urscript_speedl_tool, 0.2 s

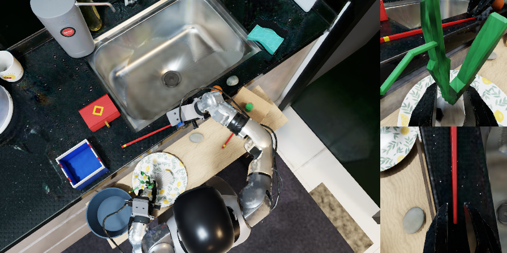R -32 1046 359, -58 81 -7, -41 -22 88, 18. L -132 1067 144, 15 16 98, 99 0 -15, 26. Camera 1070, 0 95 30, 100 0 0

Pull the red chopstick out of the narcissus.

speedl(in_tool([0.001, 0.000, 0.002, 0.00, 0.00, 0.00]), a=5) # right
rq_move(196) # right
speedl(in_tool([-0.006, 0.019, -0.021, 0.05, 0.03, 0.00]), a=5) # left
rq_move(255) # left
